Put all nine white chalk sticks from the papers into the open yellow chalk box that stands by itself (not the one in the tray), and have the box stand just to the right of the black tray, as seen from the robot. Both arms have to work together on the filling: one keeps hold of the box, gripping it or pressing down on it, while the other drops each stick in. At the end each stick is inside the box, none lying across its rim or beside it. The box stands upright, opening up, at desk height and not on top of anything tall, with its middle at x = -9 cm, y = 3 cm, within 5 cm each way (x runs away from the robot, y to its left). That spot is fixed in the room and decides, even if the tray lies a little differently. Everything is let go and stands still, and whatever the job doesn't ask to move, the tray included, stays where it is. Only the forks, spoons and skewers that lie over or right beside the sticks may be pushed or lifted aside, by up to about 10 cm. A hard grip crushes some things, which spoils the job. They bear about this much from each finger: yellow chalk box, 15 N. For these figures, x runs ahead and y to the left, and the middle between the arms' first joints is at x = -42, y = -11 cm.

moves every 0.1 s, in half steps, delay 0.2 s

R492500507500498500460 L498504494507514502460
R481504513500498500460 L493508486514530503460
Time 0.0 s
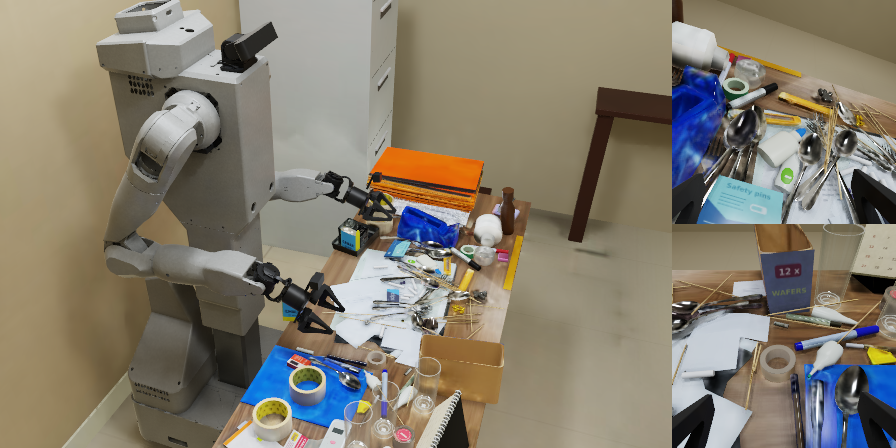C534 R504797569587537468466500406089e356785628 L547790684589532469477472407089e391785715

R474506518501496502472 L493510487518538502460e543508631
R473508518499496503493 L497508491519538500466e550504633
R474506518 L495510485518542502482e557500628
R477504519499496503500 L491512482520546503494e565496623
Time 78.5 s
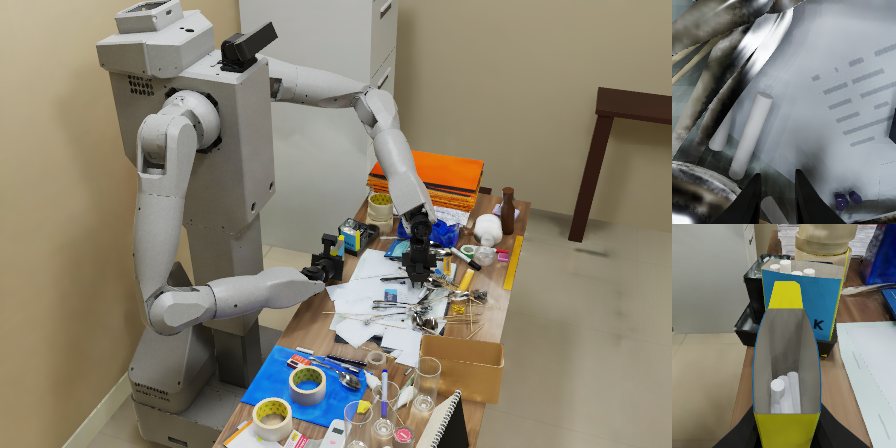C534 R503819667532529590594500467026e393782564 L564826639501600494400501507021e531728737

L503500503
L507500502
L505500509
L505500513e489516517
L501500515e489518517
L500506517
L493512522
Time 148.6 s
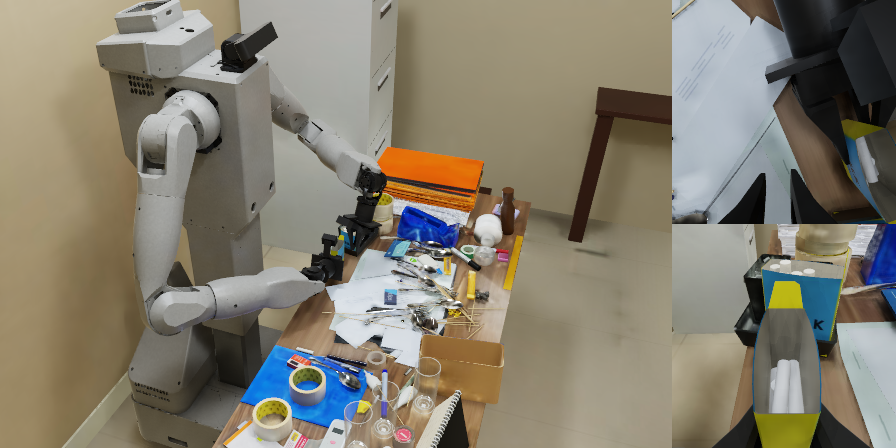C534 R503819667532529590594500467026e393782564 L518804653477593470428504569015e483769765

L551504429505536490500e583482423
L543500442503528490500e568480440
L544500438503528490500e566478434
L545502435503532490500
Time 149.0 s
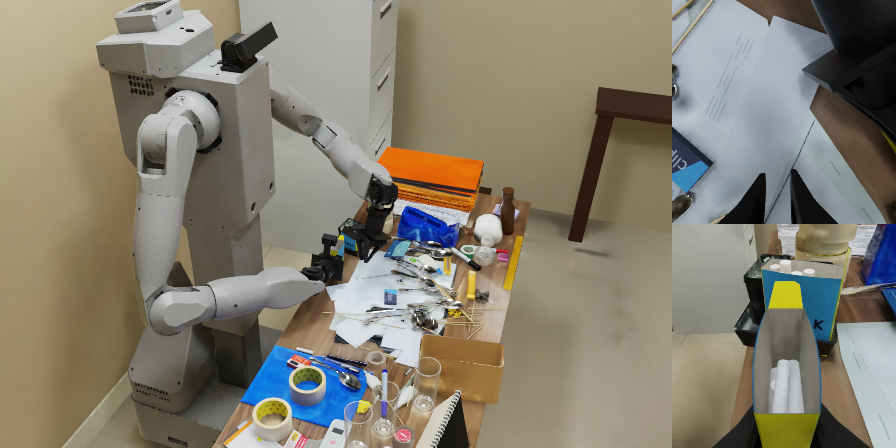C534 R503819667532529590594500467026e393782564 L523807644476594477441505581015e494767756

L537500450502522493500
L531500444501524496500
L530508442504532494500e557466435
L529512456504524494500e556458450
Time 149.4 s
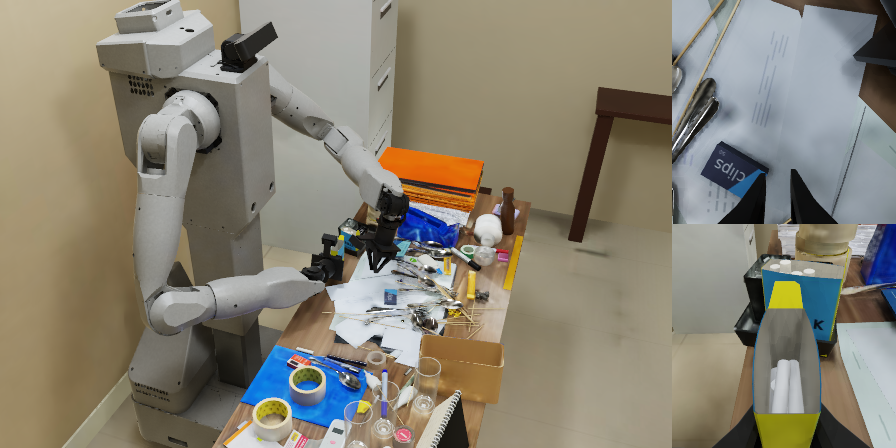C534 R503819667532529590594500467026e393782564 L530807633476596483458506590015e504764743

L542498445503526490500e559454440
L553494434502530489500
L542494445501522491500
L528500443502524493500
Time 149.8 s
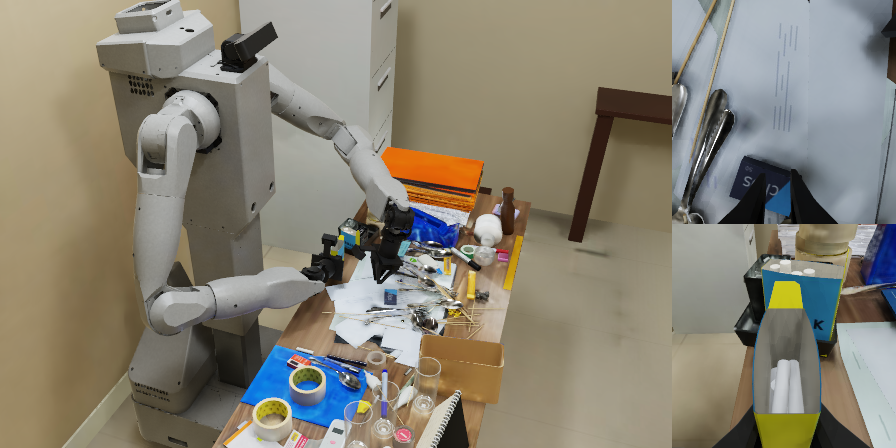C534 R503819667532529590594500467026e393782564 L537811624477597492478503597015e513758732

L523510445504530494500e537462431
L524514455505524496500e538456440
L531498457502520495500e534458445
L536490457500516494500
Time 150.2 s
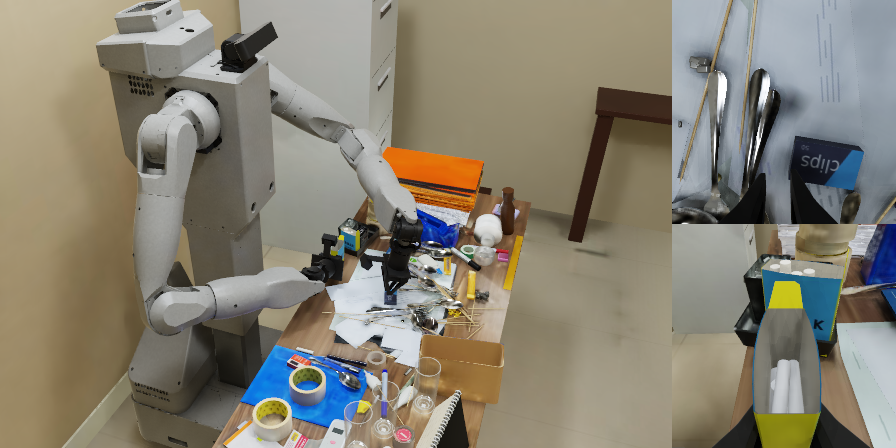C534 R503819667532529590594500467026e393782564 L539814616480598498493501600015e518755721

L528496465500514494500
L511502473501512496500
L499516485502508499500e514478480
L502518493e515476488
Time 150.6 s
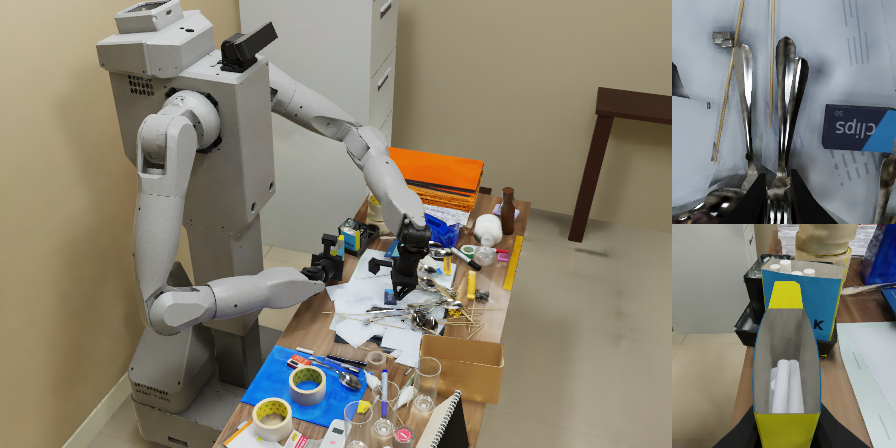C534 R503819667532529590594500467026e393782564 L545812609482598500504501600015e522749712

L511508496
L514500493
L508508493501502497500
L502516495
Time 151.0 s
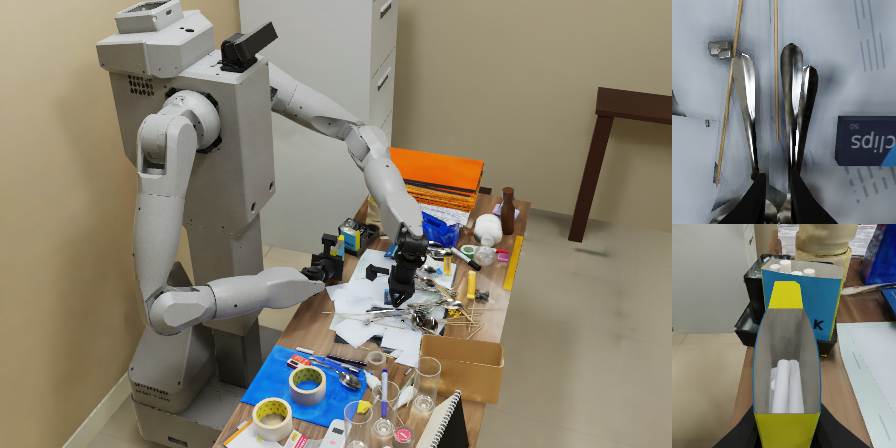C534 R503819667532529590594500467026e393782564 L544816608482598501506500600015e523747710

L503510497e509486495
L496504495e510486499
L504496499
L509490495
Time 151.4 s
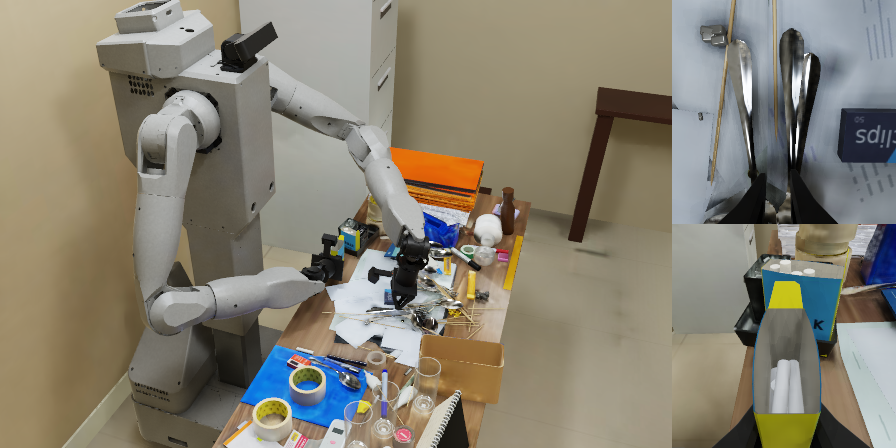C534 R503819667532529590594500467026e393782564 L545820609483598503508498600015e524746709

L505494496
hold
hold
hold
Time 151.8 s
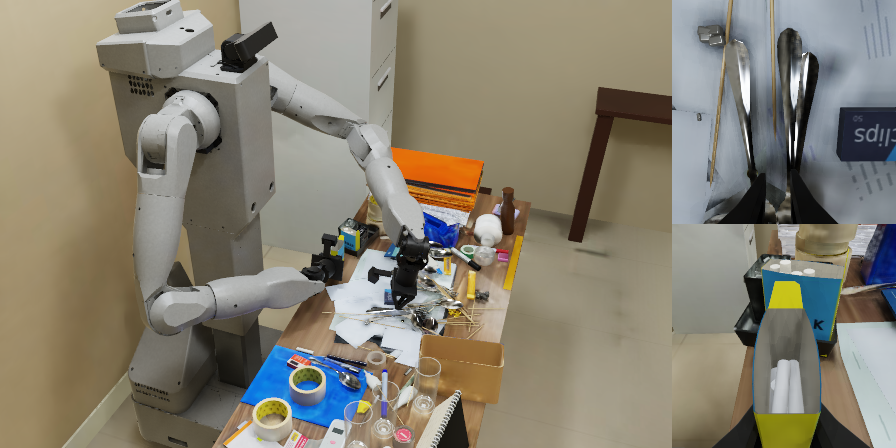C534 R503819667532529590594500467026e393782564 L546819608483599502507499600015e524745709

L498502494500500500495
L497506491500500500495
L497522491498500501495
L498536494498500501495
L502530506500500500495
L501524515
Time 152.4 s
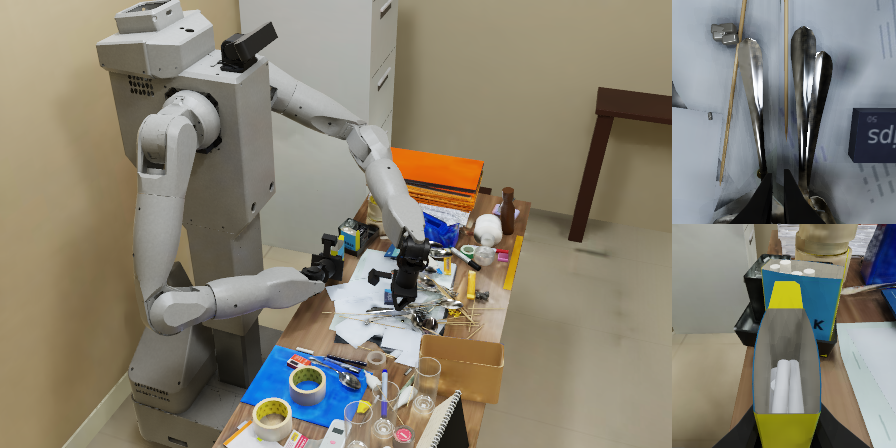C534 R503819667532529590594500467026e393782564 L546820606483599500507501600004e524746708

L504510518
L509504518
L512502521
L513504525e509490518
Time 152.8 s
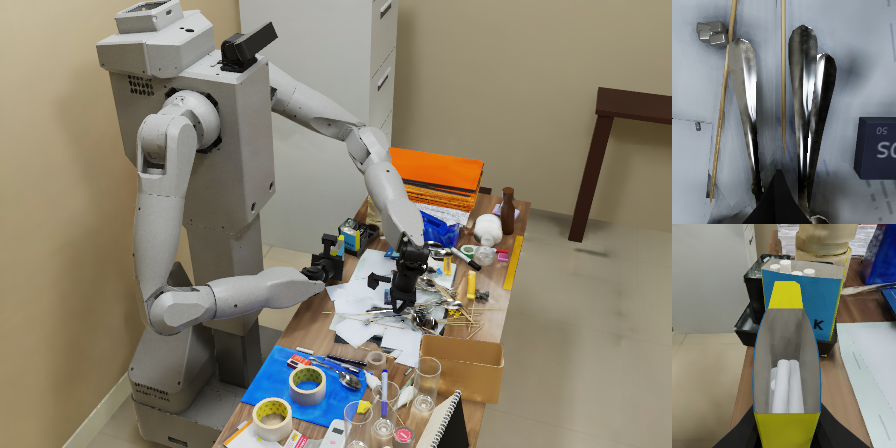C534 R503819667532529590594500467026e393782564 L546823607483598501507501600000e523747708

L507498513e508488510
L503490501
L501466496
L498444494
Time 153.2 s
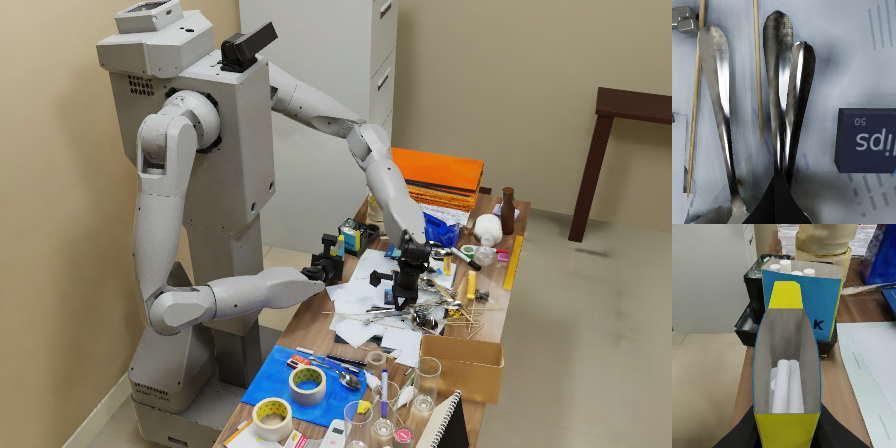C534 R503819667532529590594500467026e393782564 L547823610483599501507501600000e524745711

L500456494
L508478497
L506500506
L501506508
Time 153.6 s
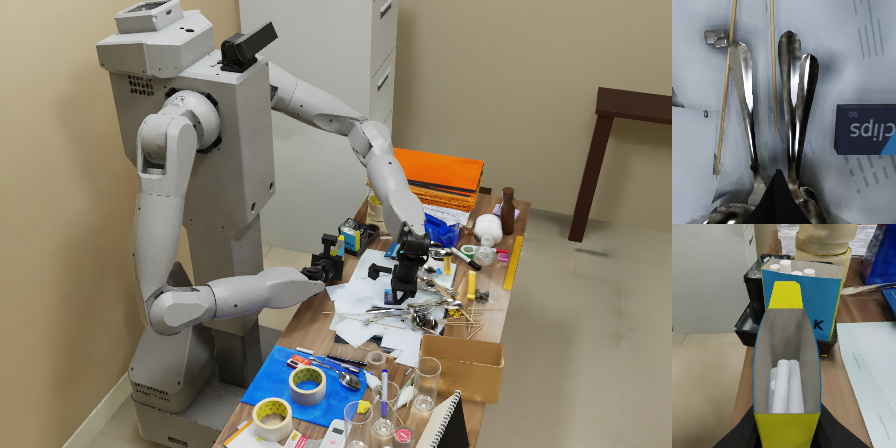C534 R503819667532529590594500467026e393782564 L547815608483599500508501600000e526743711

L500506506
L499506504
L499504504
hold
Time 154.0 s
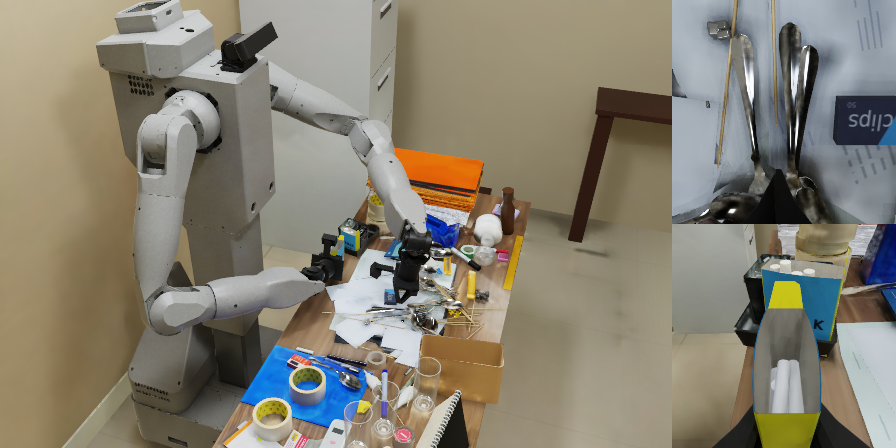C534 R503819667532529590594500467026e393782564 L547815608484599500508501600000e526743711

hold
hold
hold
hold
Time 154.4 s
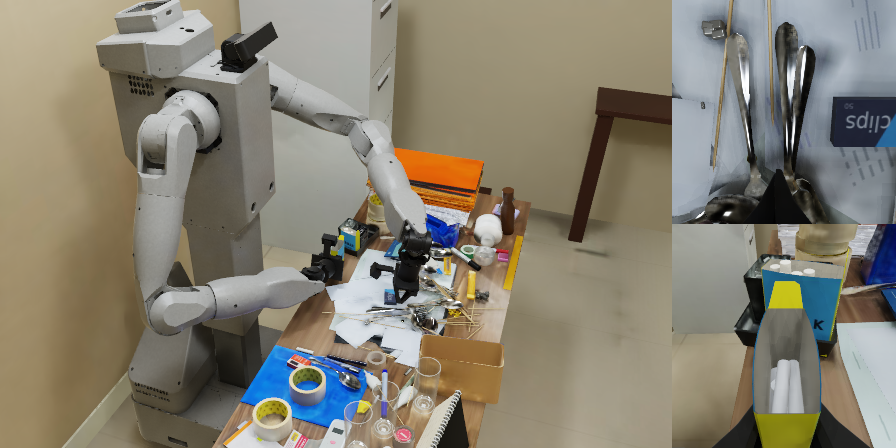C534 R503819667532529590594500467026e393782564 L547815609483599500508501600000e526743711

L493512487
L487526477
L488538483
L486542486
L492526494
L504514505
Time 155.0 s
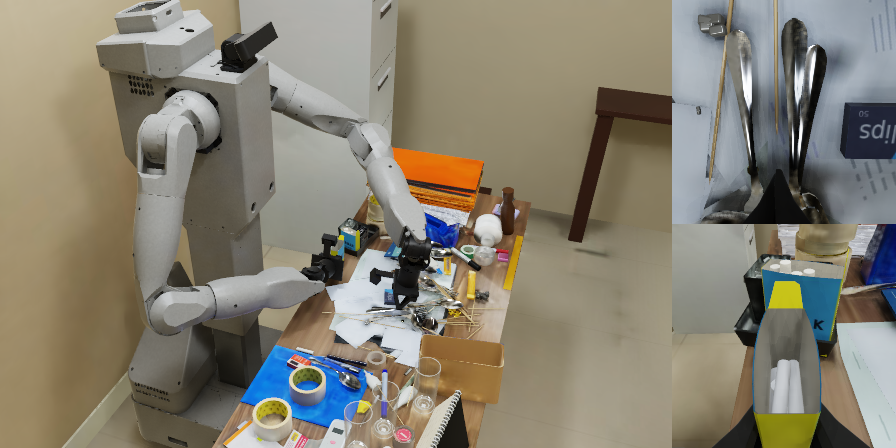C534 R503819667532529590594500467026e393782564 L546820608483599501506500600000e525744709

L506508511
L512504517
L514502521
L512498517
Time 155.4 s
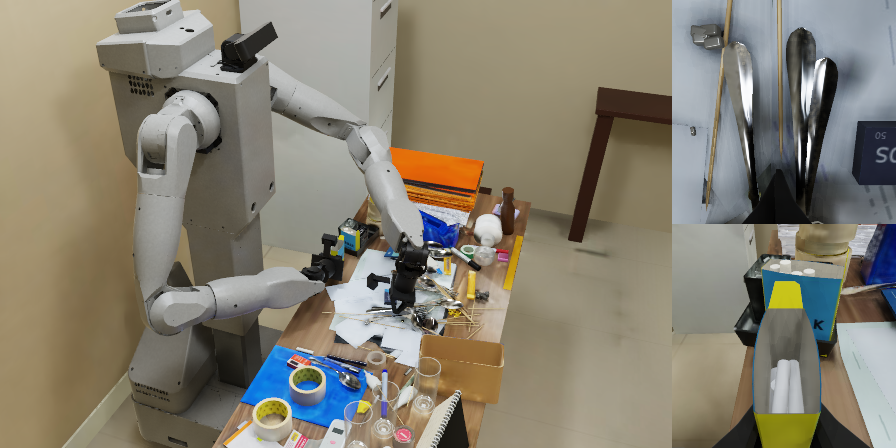C534 R503819667532529590594500467026e393782564 L546824608483598501507500600000e524746709

L507498508
L507498508
L508498510
L510498516
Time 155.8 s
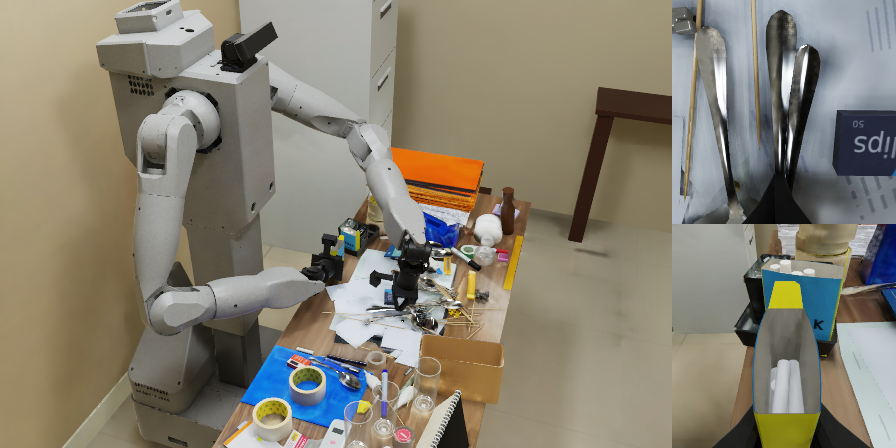C534 R503819667532529590594500467026e393782564 L547824611483598501507500600000e524746711

L509498514
L507498508
L505500502
hold
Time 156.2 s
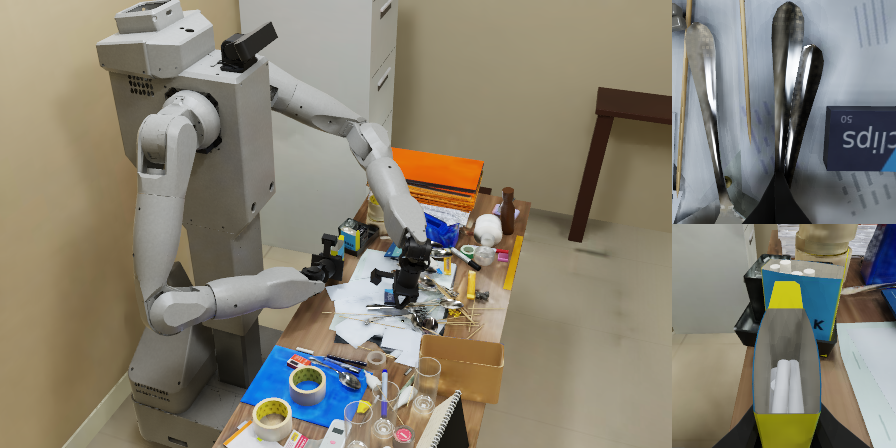C534 R503819667532529590594500467026e393782564 L548824612483598500507501600000e525745712

L504500501
hold
L502484499
L501468497
L512452498501492497500
L524442496500484494500
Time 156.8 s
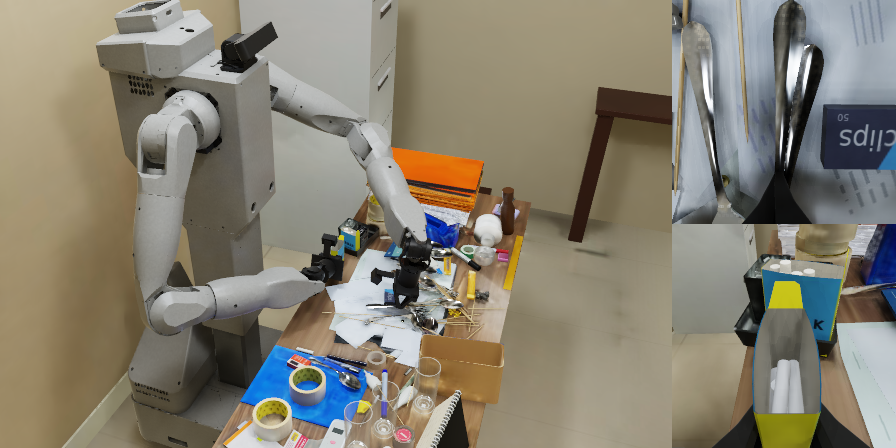C534 R503819667532529590594500467026e393782564 L548823613483599502508500600000e525745713

L533450497498484494500
L536468500498488494500
L550486508500484494500
L560492508500480494500
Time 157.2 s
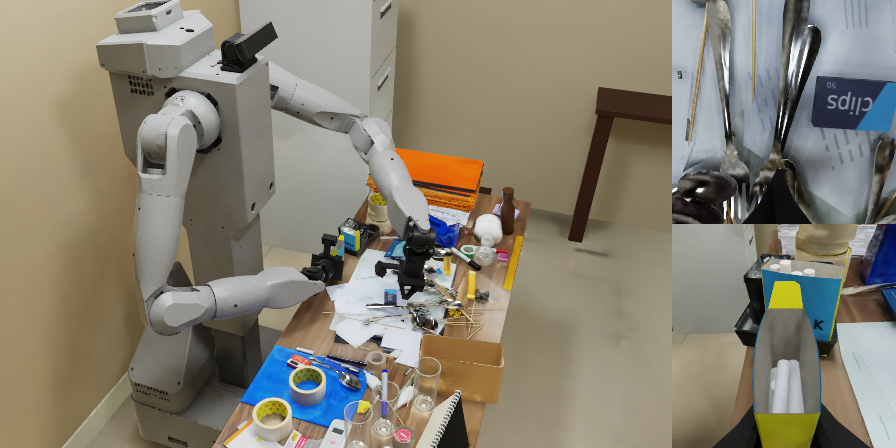C534 R503819667532529590594500467026e393782564 L554813613487599500498500600000e527742714

L557496509498482494500
L536496504499488496500
L532490499499490496500
L529492498499492496500e509484495
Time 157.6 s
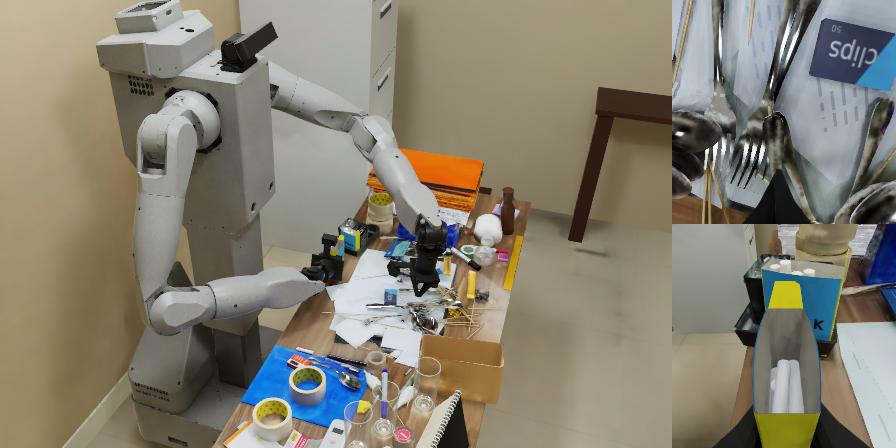C534 R503819667532529590594500467026e393782564 L562814616490599500487499599000e528740714

L530494500499492496500e509486495
L527490499499494496500
L518494498499494498500
L511496496
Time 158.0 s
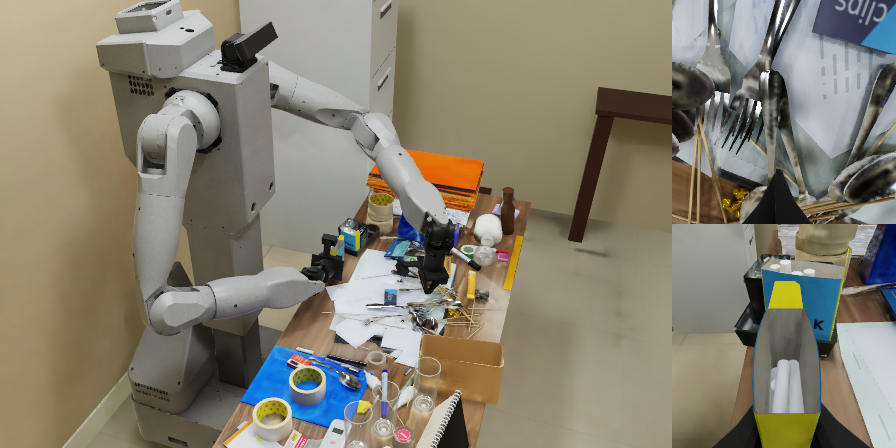C534 R503819667532529590594500467026e393782564 L570814618494600500481499598000e529738714

L507502495498496501500
L506506492
L504510492
L499506492
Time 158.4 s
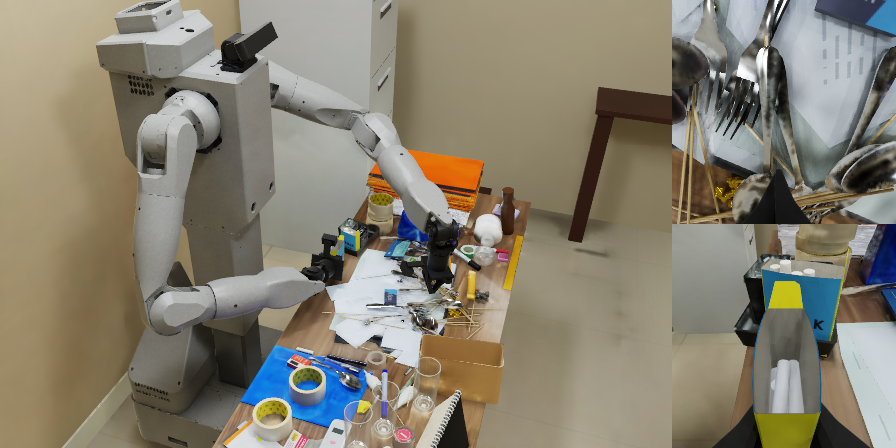C534 R503819667532529590594500467026e393782564 L572814619494600500479499598000e529738714

L495502491
L493500492
L495500493
L496500495
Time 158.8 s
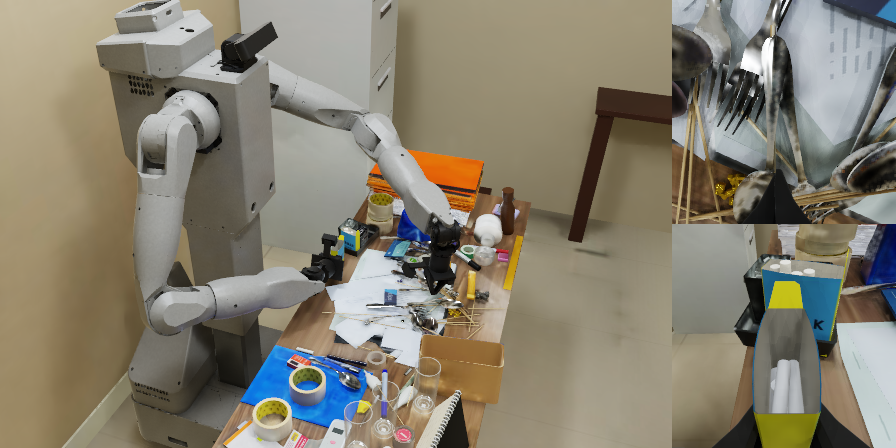C534 R503819667532529590594500467026e393782564 L573815618494600499478499597000e529738713

hold
hold
hold
hold
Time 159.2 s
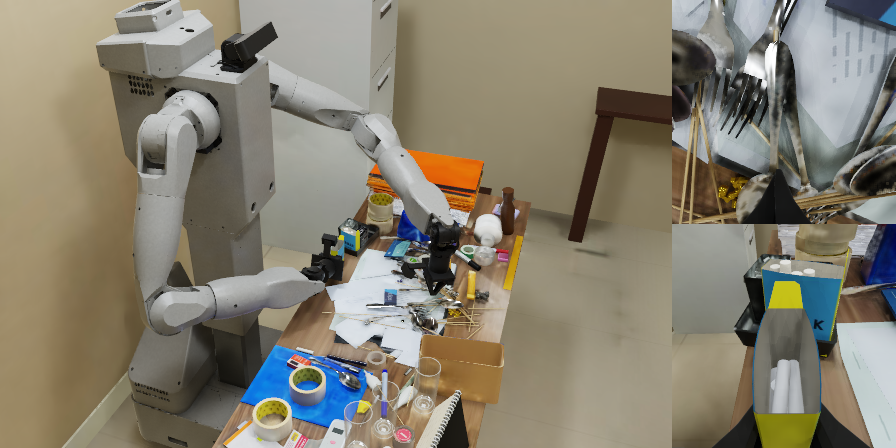C534 R503819667532529590594500467026e393782564 L572815617494600499478500598000e528739713

L501512496499500498515
L501522491500500500515
L498518494500500500513
L499518496
L500518500
L501518502
